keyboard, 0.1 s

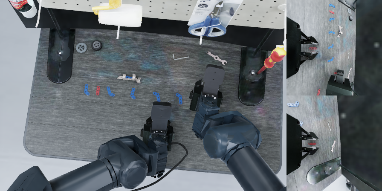R 187 1217 331, 14 76 63, 98 0 -21, 25. L 44 1222 224, 6 82 57, 100 0 -9, 26. Camera 1245, 0 97 24, 100 0 0

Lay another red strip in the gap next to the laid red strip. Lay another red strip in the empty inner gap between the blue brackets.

R> d1 f1 L> f2
